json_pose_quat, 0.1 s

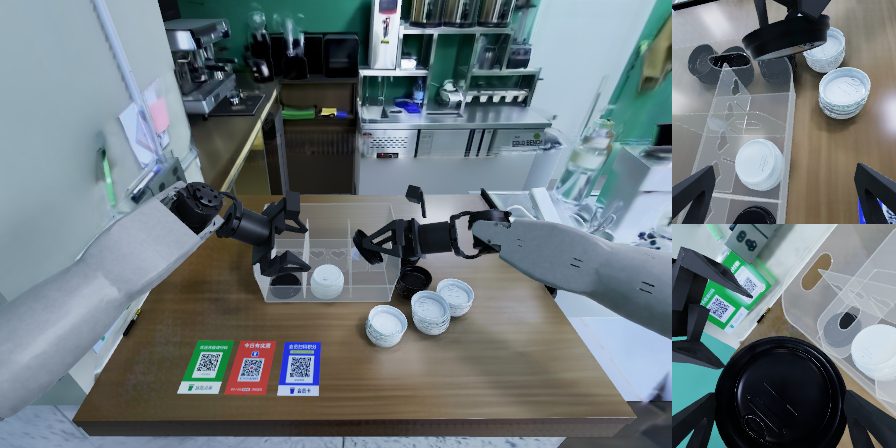R 667 -19 219, 23 92 -31, 64 -38 -67, 80. L 654 122 223, 24 -76 -61, -96 -9 -27, 89. Base. Camera 155 60 635, 81 0 -58, 0 -100 0
{"right": {"position": [0.667, -0.019, 0.219], "rotation": [0.510, -0.780, -0.220, -0.288], "gripper": 0.080}, "left": {"position": [0.654, 0.122, 0.223], "rotation": [0.197, 0.620, -0.646, 0.398], "gripper": 0.089}, "base": [0.000, 0.000, 0.000]}

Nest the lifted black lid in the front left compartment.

{"right": {"position": [0.656, 0.001, 0.229], "rotation": [0.562, -0.748, -0.196, -0.295], "gripper": 0.076}, "left": {"position": [0.640, 0.110, 0.229], "rotation": [0.231, 0.594, -0.630, 0.443], "gripper": 0.090}}
